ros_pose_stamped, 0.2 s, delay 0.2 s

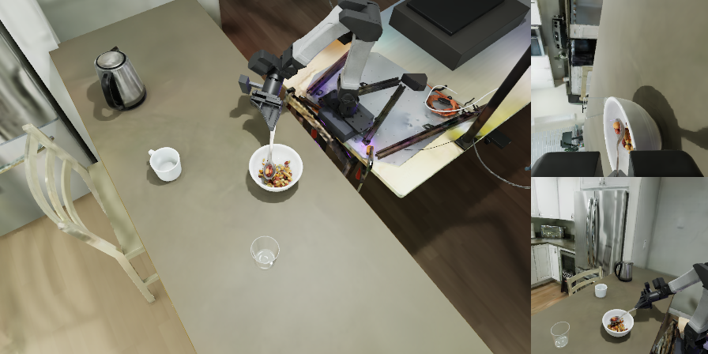R 302 -39 111, 79 51 -35, -27 -23 -93, 1. Camera 772 551 1094, -30 -40 -86, -80 60 0
pose: {position: {x: 0.3024, y: -0.0395, z: 0.1108}, orientation: {x: -0.730, y: 0.379, z: -0.282, w: 0.494}}
gripper: {position: 0.0006}

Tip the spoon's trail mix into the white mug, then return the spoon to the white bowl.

pose: {position: {x: 0.3033, y: -0.0407, z: 0.1511}, orientation: {x: -0.711, y: 0.353, z: -0.298, w: 0.531}}
gripper: {position: 0.0000}
